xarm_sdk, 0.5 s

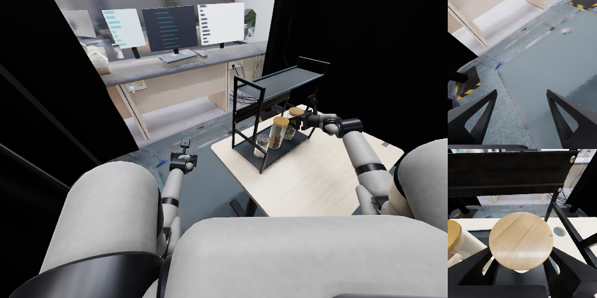R 667 -286 127, 76 51 -40, 54 -84 -2, 66. L 598 286 -77, 75 15 -65, 0 -98 -22, 89. Base. Camera 62 60 536, 70 1 -71, -1 -100 -2
right.set_servo_cartesian([667.0, -285.5, 127.0, -176.8, -66.4, 30.0])
right.set_gripper_position(621)
left.set_servo_cartesian([598.1, 286.1, -77.3, -161.5, -46.8, -13.6])
left.set_gripper_position(844)
base.move(0.0, 0.0, 0.0)

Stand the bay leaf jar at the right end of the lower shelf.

right.set_servo_cartesian([668.6, -285.2, 123.0, -177.1, -66.6, 30.3])
right.set_gripper_position(846)
